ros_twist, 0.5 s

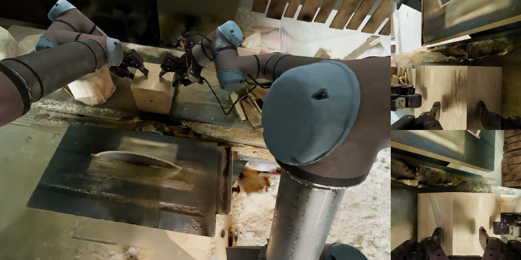R 661 16 131, 14 66 -74, 17 72 67, 62. L 685 120 129, -15 -65 -74, 16 73 -67, 62. Camera 89 4 746, 48 -10 -87, -10 -99 6

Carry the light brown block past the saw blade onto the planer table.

right_twist: {linear: {x: -0.016, y: -0.073, z: 0.112}, angular: {x: 0.00, y: 0.01, z: 0.00}}
right_gripper: {position: 0.088}
left_twist: {linear: {x: 0.017, y: 0.073, z: 0.109}, angular: {x: 0.01, y: 0.00, z: 0.00}}
left_gripper: {position: 0.088}
